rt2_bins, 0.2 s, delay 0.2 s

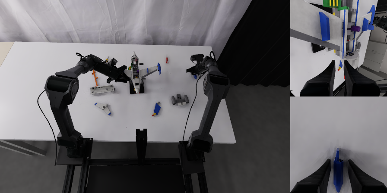R 522 -379 20, 39 5 -92, 14 -99 1, 33. L 363 72 136, 3 -74 -68, 8 -67 74, 16. Camera -191 -29 918, 49 -1 -87, 2 -100 2

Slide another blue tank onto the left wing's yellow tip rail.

0 128 128 128 128 128 128 165 128 128 128 128 128 128 214
